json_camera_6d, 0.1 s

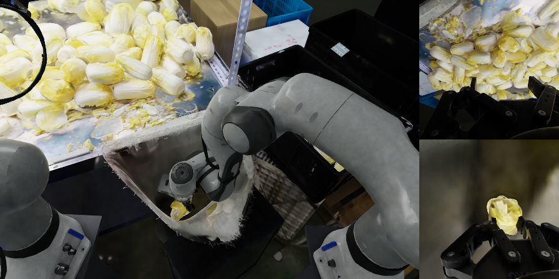R -109 254 1131, -7 45 89, 55 76 -34, 37. L -428 -260 578, -1 17 99, -100 -3 -1, 88. Camera 710, 2 -62 -79
{"right": {"position": [-0.109, 0.254, 1.131], "rotation": [0.833, -0.464, 0.300, 0.548, 0.765, -0.339], "gripper": 0.037}, "left": {"position": [-0.428, -0.260, 0.578], "rotation": [-0.024, 0.985, -0.168, -1.000, -0.025, -0.005], "gripper": 0.088}}

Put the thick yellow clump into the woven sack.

{"right": {"position": [-0.112, 0.259, 1.141], "rotation": [0.834, -0.463, 0.300, 0.547, 0.767, -0.337], "gripper": 0.000}, "left": {"position": [-0.428, -0.260, 0.578], "rotation": [-0.024, 0.985, -0.168, -1.000, -0.025, -0.005], "gripper": 0.088}}
